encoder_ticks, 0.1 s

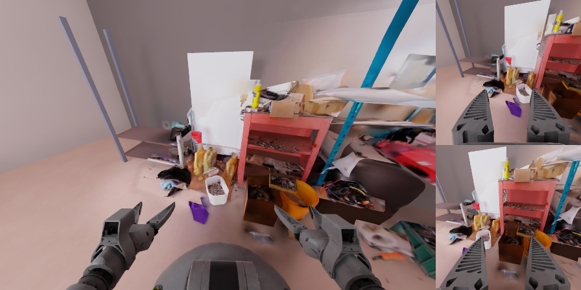R joints -129 3 8 -164 4 -16 5, 333 -263 103, 93 -1 -37, 0 -100 3, 119. L joints 128 -4 -8 -163 -6 17 -5, 335 260 96, 93 1 -37, 1 -100 2, 119. Base. Camera 37 24 548, 86 1 -50, 2 -100 1
584,2081,2144,187,2094,1864,2109,119,3503,2008,1957,197,1977,2237,1988,119,0,0,2048

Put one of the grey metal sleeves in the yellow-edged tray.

584,2081,2144,187,2094,1863,2109,119,3503,2008,1957,197,1977,2238,1988,119,10,0,2059
